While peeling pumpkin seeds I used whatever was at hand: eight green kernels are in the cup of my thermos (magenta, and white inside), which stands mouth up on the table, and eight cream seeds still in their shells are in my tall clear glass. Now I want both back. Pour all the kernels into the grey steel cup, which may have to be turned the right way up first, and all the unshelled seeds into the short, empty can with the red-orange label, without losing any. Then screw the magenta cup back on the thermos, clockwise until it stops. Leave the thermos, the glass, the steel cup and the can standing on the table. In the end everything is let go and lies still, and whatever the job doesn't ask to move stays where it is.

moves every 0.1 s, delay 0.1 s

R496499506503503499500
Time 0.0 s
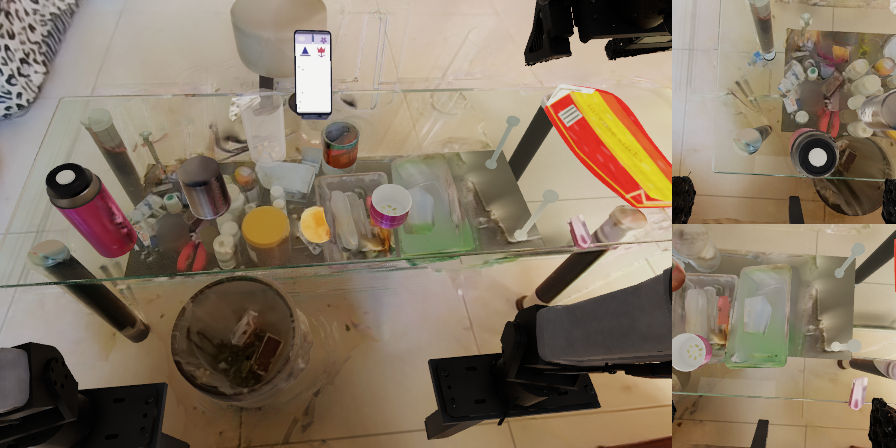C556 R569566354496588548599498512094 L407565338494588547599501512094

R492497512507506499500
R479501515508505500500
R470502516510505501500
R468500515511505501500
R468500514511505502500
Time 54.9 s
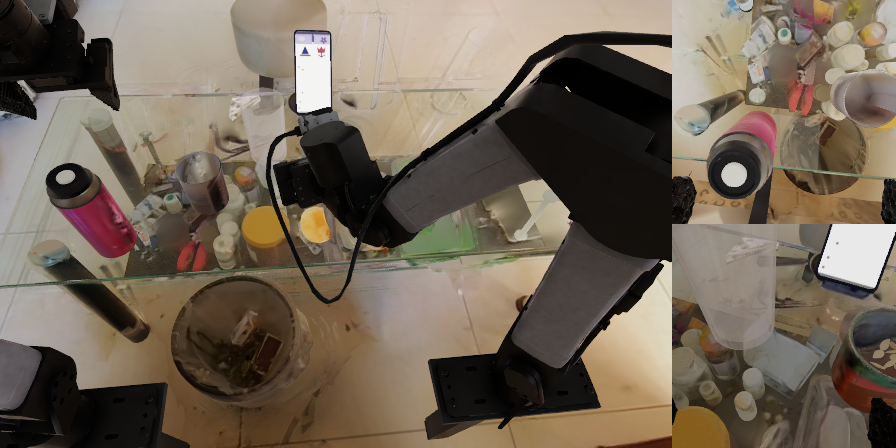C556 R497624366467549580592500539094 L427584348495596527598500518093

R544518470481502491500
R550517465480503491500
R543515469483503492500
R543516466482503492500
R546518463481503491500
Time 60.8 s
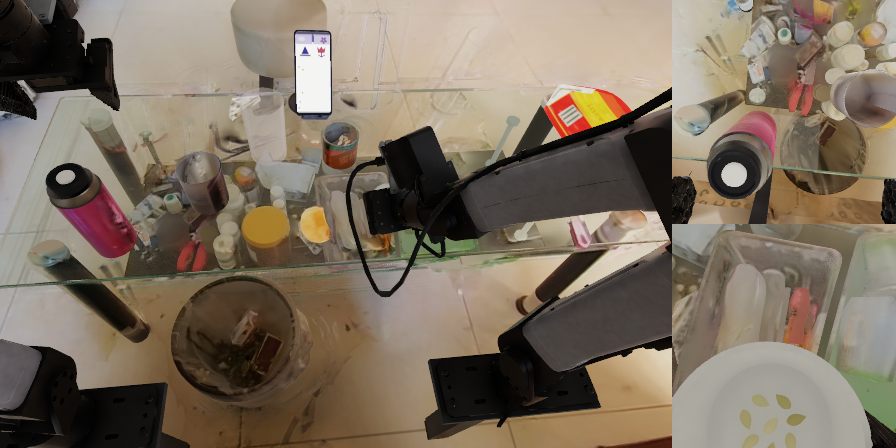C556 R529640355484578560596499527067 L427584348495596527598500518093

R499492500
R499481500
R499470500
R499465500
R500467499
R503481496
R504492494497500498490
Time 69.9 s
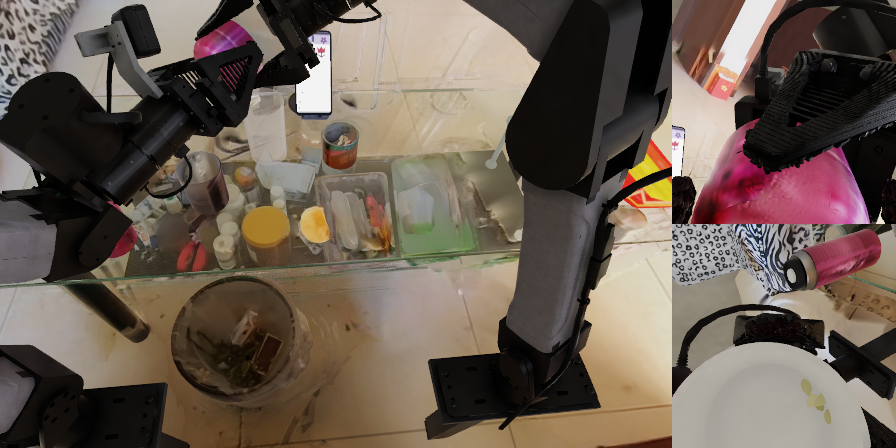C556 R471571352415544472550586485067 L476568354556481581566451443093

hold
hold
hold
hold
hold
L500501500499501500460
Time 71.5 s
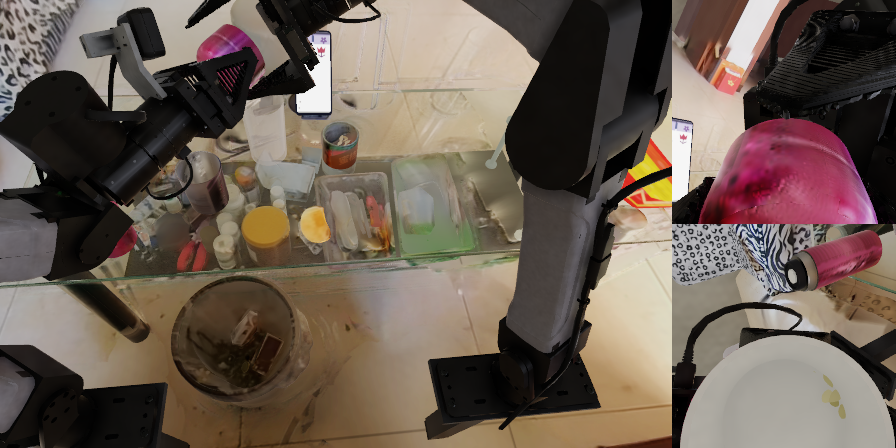C556 R471570352415544472549586486094 L476570355556484582567451445067

L499493498503500498490
R510501496496499499500 L499493499503500498490
R519500492493497497500 L499493499503500498490
R531496498496498496500 L499493499503500498490
R540489505500499496500 L499494499
R535490508501500497500 L500495499
R524492508508499497500 L491499503500494496490
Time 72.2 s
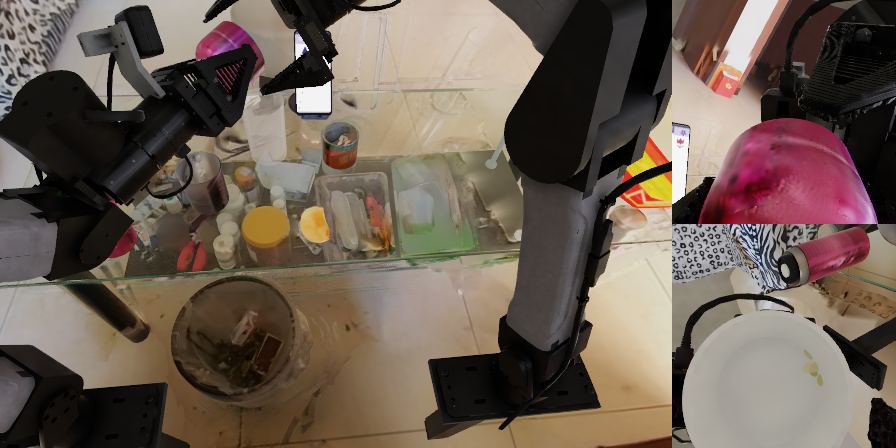C556 R479567354416547473551585488094 L476568355556482581566451444067

R512496506514499497500 L483502506498488492490
R504499507520499496500 L473514508494482490490
R500499506524500496500 L467528508491477488490
R495498501529500497500 L465542505487475488490
R493495497533500498500 L465546504486474488490
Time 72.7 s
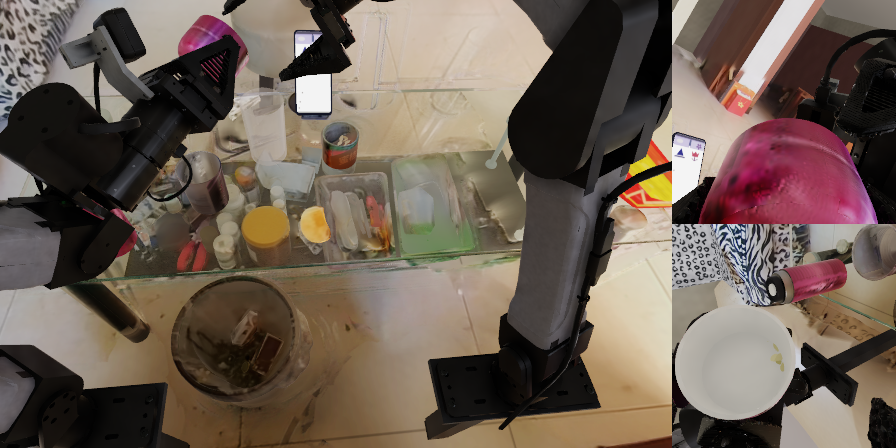C556 R480570355419556482556582505094 L468571356537479591568440459067

R492494496536500499500 L464548503486474489490
R491496499538500500500 L462548502486474489490
R491504499538501501500 L461550500486474489490
R491509499538502502500 L462549497487474489490
R493509499537503504500 L466553495485476493490
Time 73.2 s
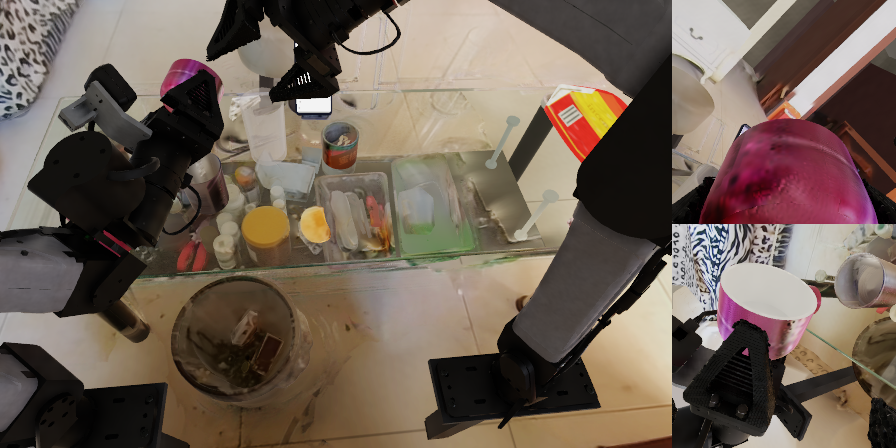C556 R477577348422562498559575531094 L459584356511488599566427484067

R494505501536504506500 L469556494484478496490
R495498505533504508500 L473552494484482498490
R497499503533505509500 L478553493482486501490
R498503499534505510500 L482554492479489502490
R499500499530504509500 L487553492479492505490
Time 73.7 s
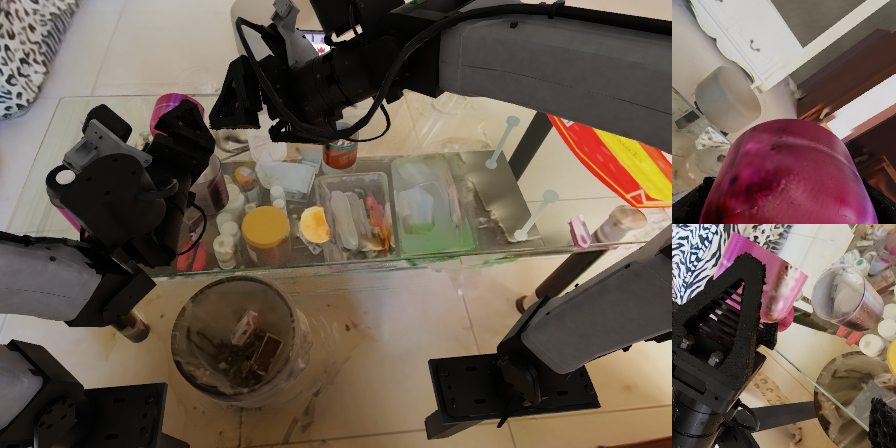C556 R477590341421559516558563551094 L452596356493501600560421505067

R500498499528504509500 L491551492478496506490
R501496501527504510500 L495545493478499506490
R505504494526504509500 L498542494477501505490
R503498497522504509500 L499534496481502505490
R502496499517503507500 L499530496483502504490
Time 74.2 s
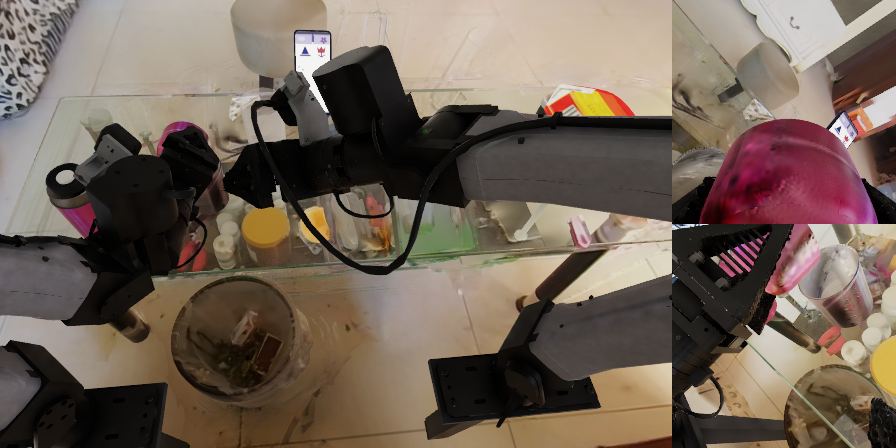C556 R480603333420553526556554563094 L452606355493519598561423519067

R501492501512502506500 L496528496484500504490
R503495499509501504500 L494522497486499504490
R504498497507500503500 L494518498488498503490
R503498498507500502500 L493517497489498504490
R502496499506501502500 L492517497490498504490
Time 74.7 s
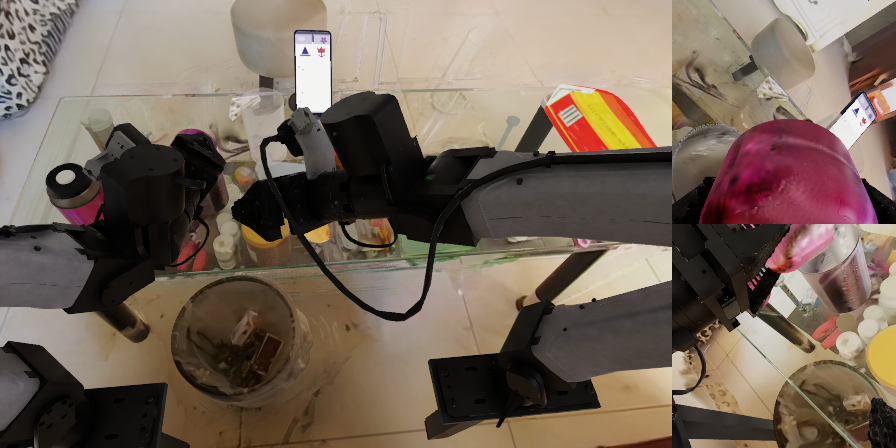C556 R481608329419553527555552565094 L454610355496529595561425526067

R501493500506501503500 L491516497491498504490
R501490502507501503500 L491514497493498504490
R501488505507502504500 L492509498494498504490
R500486506507502504500 L492506500496497504490
R500486506507502504500 L491503501497497504490
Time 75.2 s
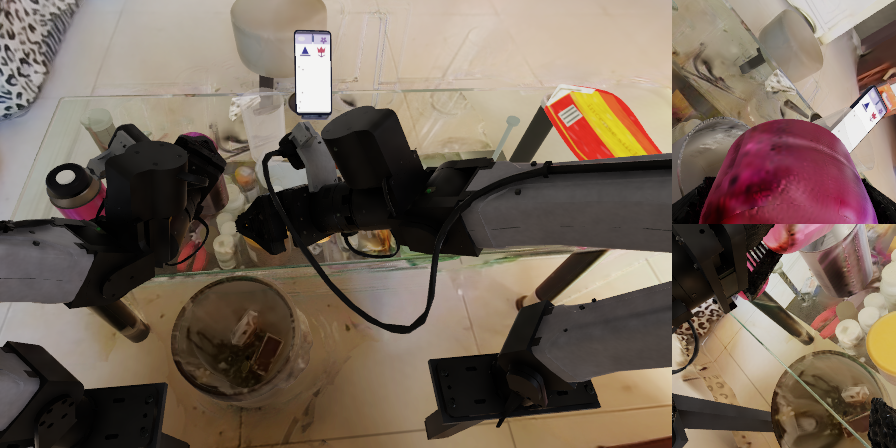C556 R482610328420554526556551566094 L454611356496532595560425528067

R500486505506501504500 L490502502497496503490
R500487505506501504500 L490503501497496504490
R500488505506501503500 L491504500497497504490
R500491505505501502500 L491508498496497504490
R500492504504501502500 L491509498496497504490
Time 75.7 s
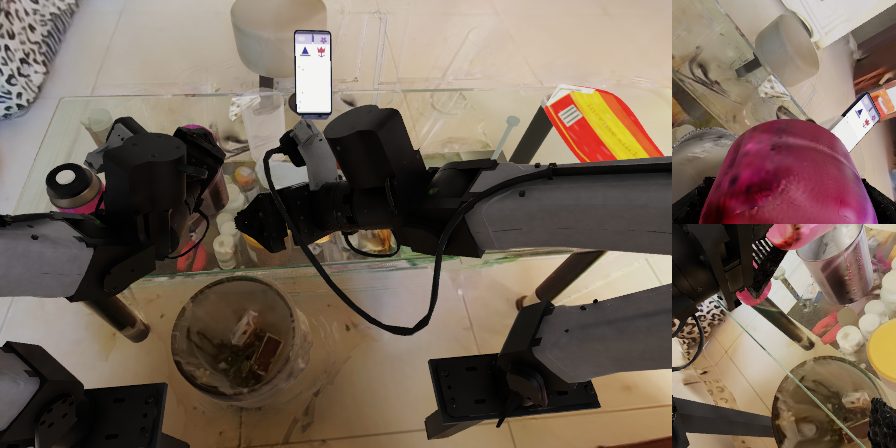C556 R481609328419552528555550567094 L453609357495531595559424528067

R500493504504501502500 L491509497496497504490
R500496503 L491509497496497505490
R500498502 L492508497496497504490
L493507498497498504490
L494504499498498503490
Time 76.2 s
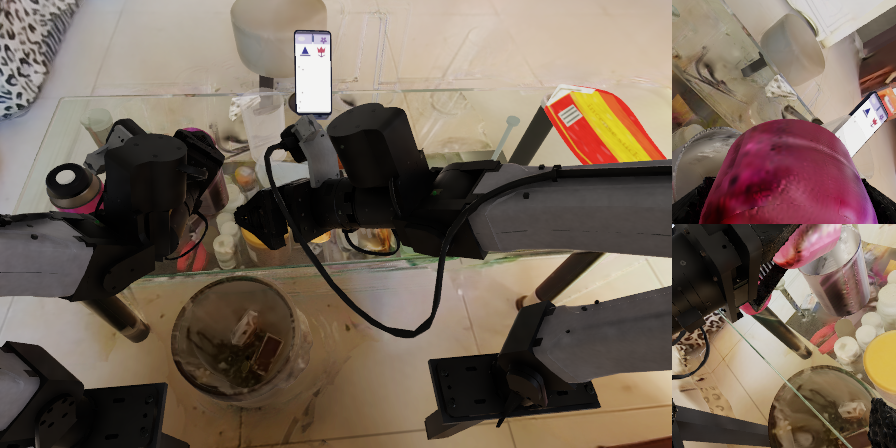C556 R481607329418549530554549568094 L452611356494534594561427530067

L496501499
hold
hold
L500498500
L501498500
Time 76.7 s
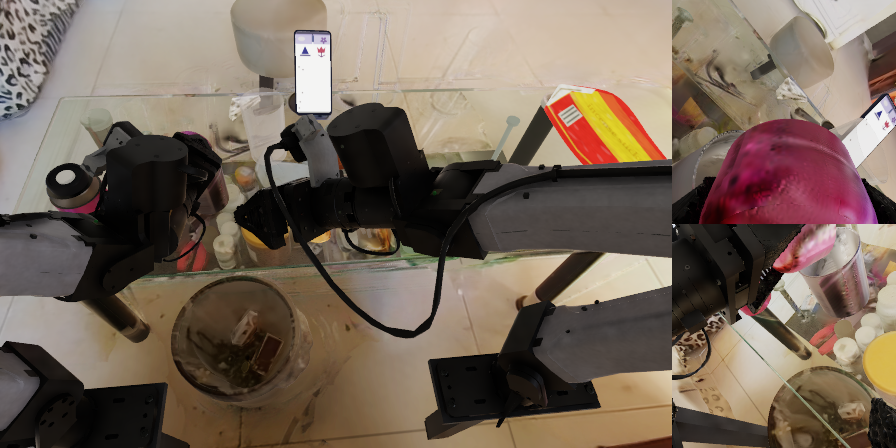C556 R481607329418549530554549568094 L451612356491535593561428532067

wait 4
L502507497494502500490
L502516495488503500490
L502518495483502499490
L501520496480501498490
L498517498482498497490
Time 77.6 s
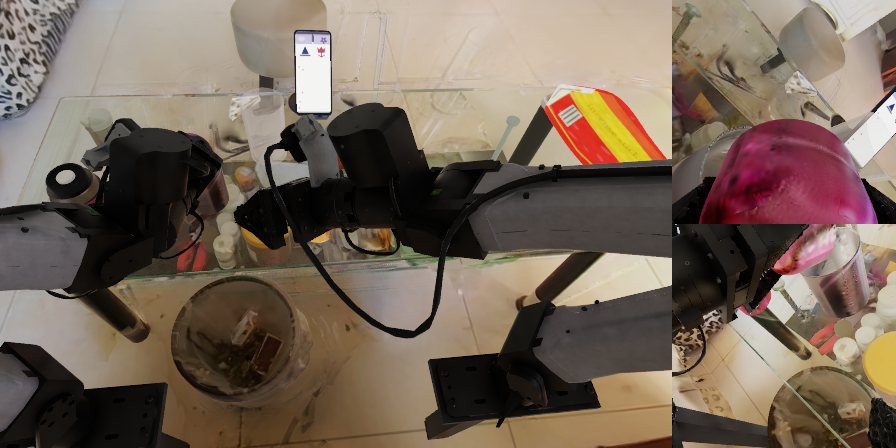C556 R481607329418549530554549568094 L451613356491543590563433539067

L496514499485496497490
L495513498487494498490
L495512498489493498490
L496514498489492498490
L495517497489492498490
